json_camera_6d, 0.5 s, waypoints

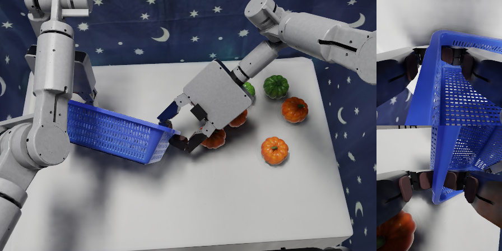R -69 46 1019, -69 59 42, -66 -75 -3, 4. L -344 -26 1097, -4 55 83, 98 17 -6, 10. Camera 1018, 0 -40 -92
{"right": {"position": [-0.069, 0.046, 1.019], "rotation": [-0.301, 0.299, -0.906, -0.662, -0.749, -0.027], "gripper": 0.004}, "left": {"position": [-0.344, -0.026, 1.097], "rotation": [0.179, -0.815, 0.552, 0.983, 0.172, -0.064], "gripper": 0.010}}

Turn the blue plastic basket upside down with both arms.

{"right": {"position": [-0.070, 0.046, 1.016], "rotation": [-0.297, 0.296, -0.908, -0.661, -0.750, -0.028], "gripper": 0.004}, "left": {"position": [-0.346, -0.028, 1.084], "rotation": [0.171, -0.815, 0.554, 0.984, 0.170, -0.053], "gripper": 0.008}}
